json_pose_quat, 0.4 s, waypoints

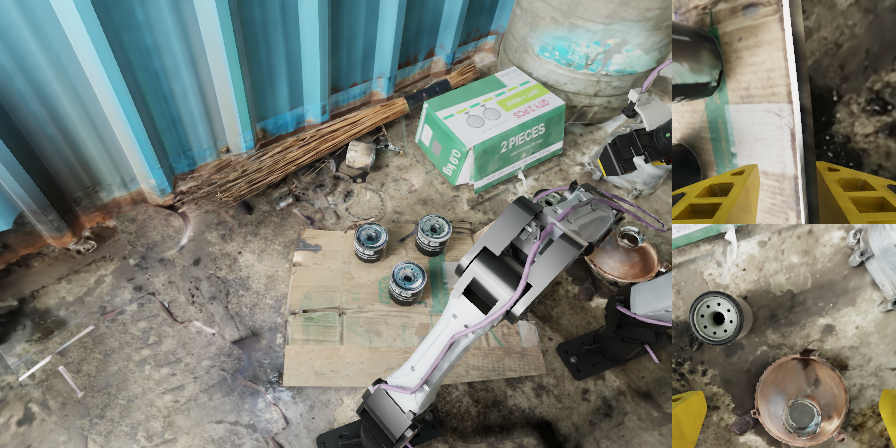R 239 -357 203, 32 -4 -95, -10 -99 0, 94. L 202 -94 59, 42 30 -86, -38 -80 -47, 28. Camera -149 360 842, 56 -20 -81, -34 -94 0
{"right": {"position": [0.239, -0.357, 0.203], "rotation": [0.011, 0.985, -0.051, 0.164], "gripper": 0.094}, "left": {"position": [0.202, -0.094, 0.059], "rotation": [0.206, -0.933, 0.240, -0.172], "gripper": 0.028}}

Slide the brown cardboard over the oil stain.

{"left": {"position": [0.185, -0.153, 0.078], "rotation": [-0.007, -0.963, 0.209, -0.170], "gripper": 0.076}}
